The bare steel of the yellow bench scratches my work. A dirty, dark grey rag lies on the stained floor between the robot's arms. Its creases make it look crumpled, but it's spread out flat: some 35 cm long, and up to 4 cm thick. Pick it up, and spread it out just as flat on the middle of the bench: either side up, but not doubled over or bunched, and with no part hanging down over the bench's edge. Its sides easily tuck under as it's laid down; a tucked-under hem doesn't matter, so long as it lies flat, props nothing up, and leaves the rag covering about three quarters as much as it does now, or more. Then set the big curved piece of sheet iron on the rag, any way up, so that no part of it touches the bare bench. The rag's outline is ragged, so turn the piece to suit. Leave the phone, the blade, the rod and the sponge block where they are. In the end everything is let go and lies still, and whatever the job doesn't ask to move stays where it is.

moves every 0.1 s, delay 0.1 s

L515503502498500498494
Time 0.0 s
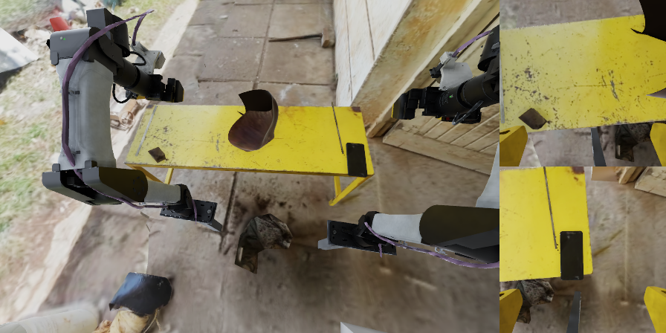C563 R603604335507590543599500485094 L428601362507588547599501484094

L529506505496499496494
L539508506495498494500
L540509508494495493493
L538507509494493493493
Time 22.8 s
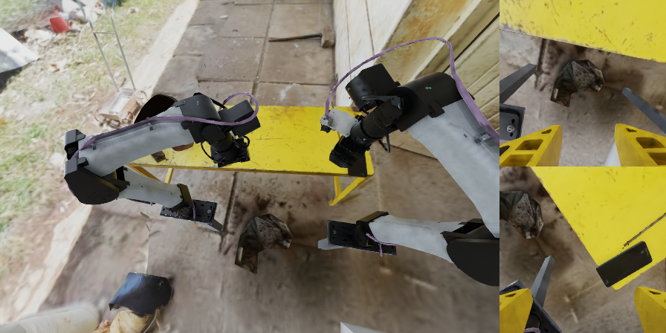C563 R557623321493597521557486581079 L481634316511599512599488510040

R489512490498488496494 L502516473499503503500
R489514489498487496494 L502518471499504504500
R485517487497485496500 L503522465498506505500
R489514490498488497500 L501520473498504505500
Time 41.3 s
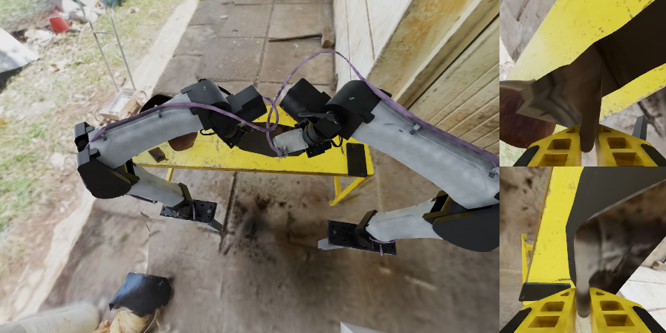C563 R533620330502591541470461587009 L474622345488584553565547440009

R490495541507498497492 L499495535
R491497541507497497492 L500496535500502500493
R490496544508497497492 L499497538499502500493
R487495552509497497492 L497496546498501500493
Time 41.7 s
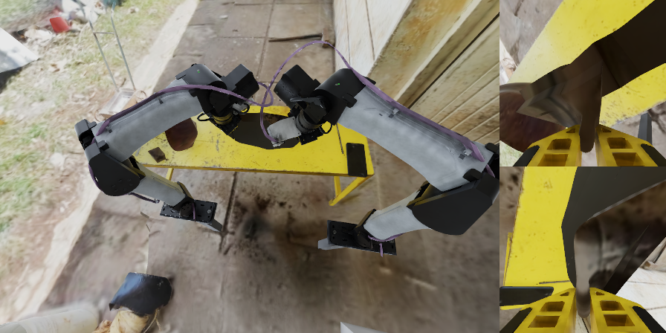C563 R530620341502590545467458585009 L471621354486586549565545439009

R489496543508498497492 L500497538
R490497542508498497492 L500497537500502500493
R490496544509498497492 L499497539500502499493
R488495553510498498492 L497497547499500499493
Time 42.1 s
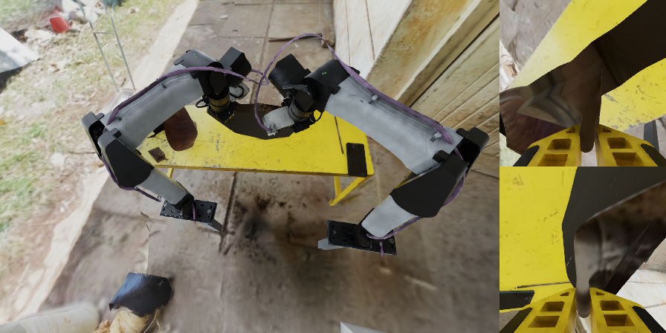C563 R527621352502588548465456583009 L467621364484588545565544438009

R490496544509498498492 L499498538
R492498544508498498492 L501500538
R492499545508498498492 L501502539500502499493
R490498554510498498492 L500501548500501499493
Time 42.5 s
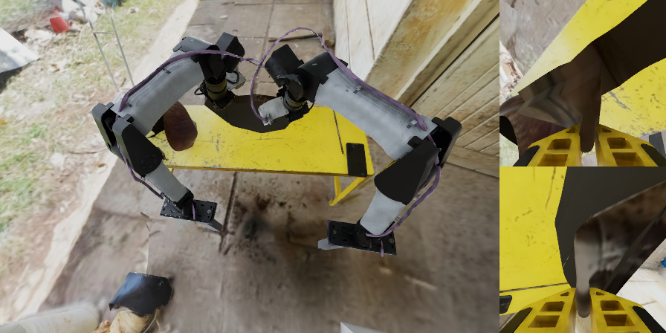C563 R524621365502585552463452580009 L464620375483589542566542438009

R492502557510498498492 L501505552
R494505557509498498492 L504508551
R496504553509498498492 L505509547502501499493
R499504552509498499492 L508510547503501498493
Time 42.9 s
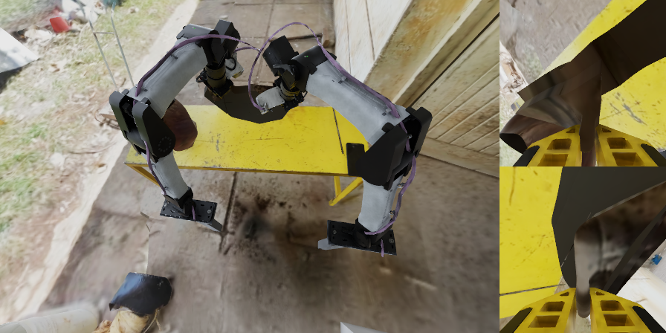C563 R523624379503582557462449577009 L463622389482590540567541438009

R500505548508498499492 L510510545504501498493
R500504544508499500492 L511510543505502498493
R498502536507499500492 L509508536505502498493
R497502530506498501492 L508507532505501498493
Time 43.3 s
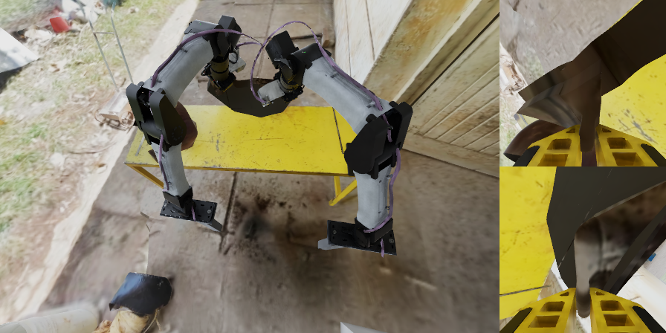C563 R525626389504580559461447575009 L464625398482590541567542438009

R496500527506498501492 L507505529505501498493
R497500527506499501492 L508505529505501498493
R496501525506499501492 L508506526504501498493
R496502523505499501492 L507506525504501498493
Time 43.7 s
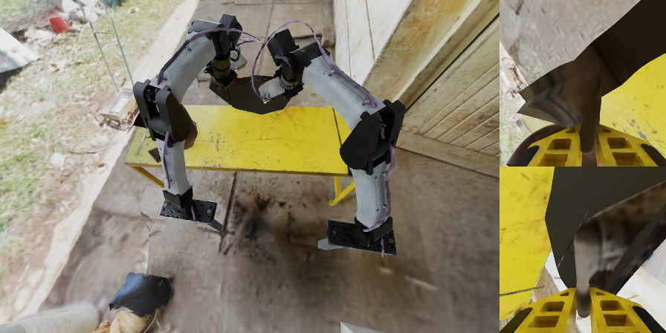C563 R525627394505579561460446574009 L465626403482589542567542438009

R496502522505499501492 L507506523504501498493
R496500522505499501492 L507505523504500498493
R496501522505499501492 L507505524504500498493
R496500519505499502492 L507505521504501498493
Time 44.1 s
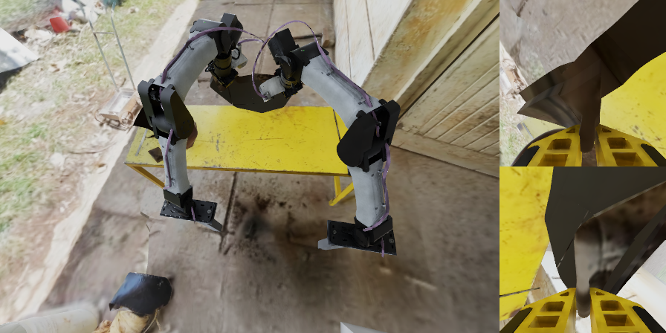C563 R526628398505579562461445573009 L466626407483588543567543439009

R495501515504498501492 L505506516503501498493
R494500513504498501492 L504505514503501498493
R494500513504498501492 L504505514503501498493
R494500513504499502492 L505505513503500498493
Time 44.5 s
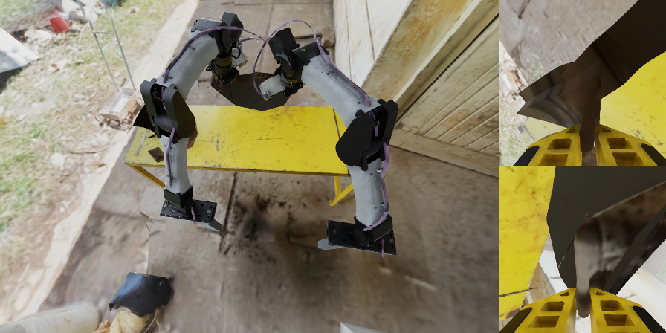C563 R526628398505578562460445573009 L466627407483589543567543439009

R494500513504499502492 L505505513503500498493
R495500511503499502492 L505505512
R496499507 L505504509
R496497504 L504501505
